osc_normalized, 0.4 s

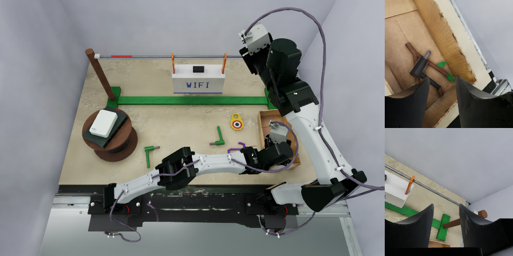R 398 -195 423, 97 17 -18, 24 -83 50, 40. L 196 -355 87, 62 -65 -45, -51 -76 41, 42. Camera -171 11 957, 48 -1 -88, 0 -100 1

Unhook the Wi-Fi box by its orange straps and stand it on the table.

[0.000, 0.000, 0.000, 0.000, 0.000, 0.000, 0.09, -0.033, 0.147, 0.171, 0.014, -0.027, 0.028, 0.05]
